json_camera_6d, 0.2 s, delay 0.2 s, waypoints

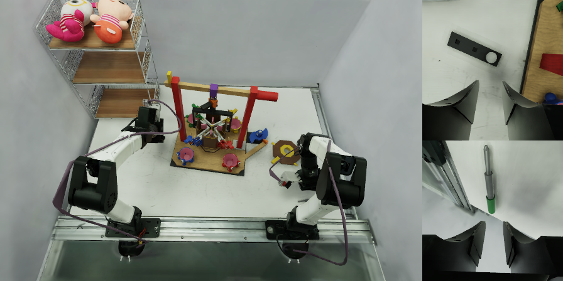R 439 195 941, 25 82 52, -7 -52 85, 29. L -241 -16 1014, -1 -15 99, 100 2 1, 38. Camera 953, 3 -51 -86
{"right": {"position": [0.439, 0.195, 0.941], "rotation": [-0.964, 0.255, 0.073, -0.073, -0.519, 0.851], "gripper": 0.029}, "left": {"position": [-0.241, -0.016, 1.014], "rotation": [0.021, -0.989, -0.147, 1.000, 0.020, 0.009], "gripper": 0.038}}

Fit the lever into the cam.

{"right": {"position": [0.439, 0.198, 0.938], "rotation": [-0.963, 0.262, 0.067, -0.078, -0.506, 0.859], "gripper": 0.028}, "left": {"position": [-0.241, -0.016, 1.013], "rotation": [0.026, -0.987, -0.161, 1.000, 0.025, 0.005], "gripper": 0.037}}
